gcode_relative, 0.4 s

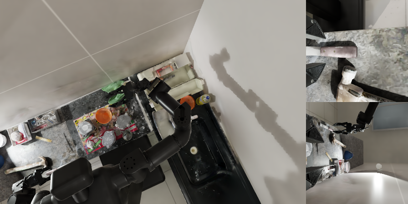R 380 -193 375, -2 98 -21, 100 2 0, 45. L 137 428 50, 1 -26 -97, 100 1 0, 44. Camera 134 -370 1490, 13 -5 -99, -39 -92 0

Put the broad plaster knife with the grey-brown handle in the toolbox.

T1 G91 G1 X0.0 Y0.0 Z0.0 A0.0 B0.0 C0.0 S45.0
T2 G91 G1 X-0.5 Y-2.3 Z-8.9 A0.0 B0.0 C0.0 S43.8
